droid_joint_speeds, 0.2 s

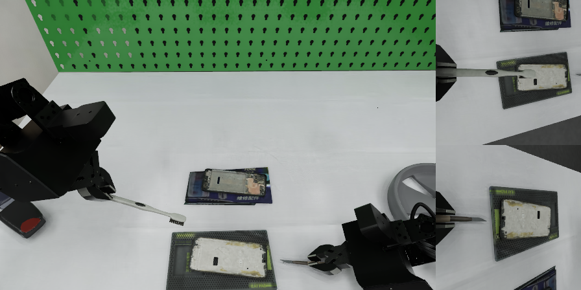R joints -14 -57 51 -93 -19 -1 46, 344 -184 24, 8 75 -66, 99 -10 0, 9. L joints -39 63 -49 -112 7 31 -76, 410 222 183, -7 -39 -92, -99 16 0, 10. Camera 131 26 580, 70 -2 -71, -2 -100 1

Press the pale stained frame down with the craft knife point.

[0.00, 0.04, 0.01, 0.09, 0.02, -0.06, 0.02, 1.00, -0.08, 0.04, -0.01, -0.01, -0.05, -0.01, -0.13, 0.97]
